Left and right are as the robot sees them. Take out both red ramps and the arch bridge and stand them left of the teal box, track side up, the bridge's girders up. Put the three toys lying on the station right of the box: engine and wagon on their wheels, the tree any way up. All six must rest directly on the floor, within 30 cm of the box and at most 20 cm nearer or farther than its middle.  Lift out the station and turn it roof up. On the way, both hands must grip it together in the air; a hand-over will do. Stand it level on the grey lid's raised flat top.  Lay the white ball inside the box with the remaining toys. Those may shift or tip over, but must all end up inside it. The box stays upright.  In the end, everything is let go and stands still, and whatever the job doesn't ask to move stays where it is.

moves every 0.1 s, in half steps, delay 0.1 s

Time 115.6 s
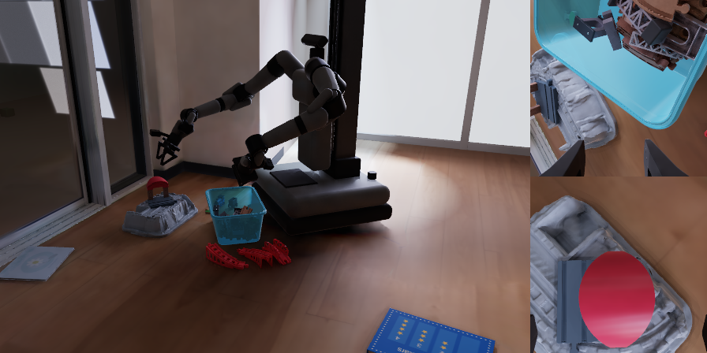C520 R383663742444579476460499592089e476596793 L476656661474575561536566434031e555577634

hold
hold
hold
hold
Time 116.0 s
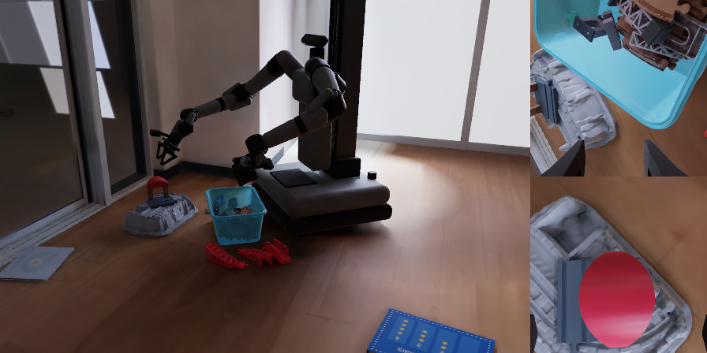C520 R383663742444579476460499592089e476596793 L476656661474575561536566434031e555577634

hold
hold
hold
hold
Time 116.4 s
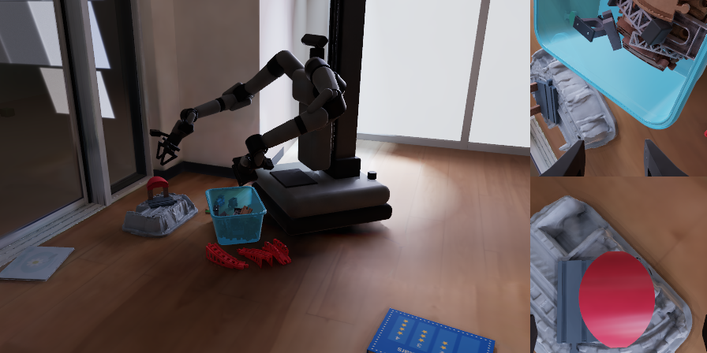C520 R383663742444579476460499592089e476596793 L476656661474575561536566434031e555577634

done
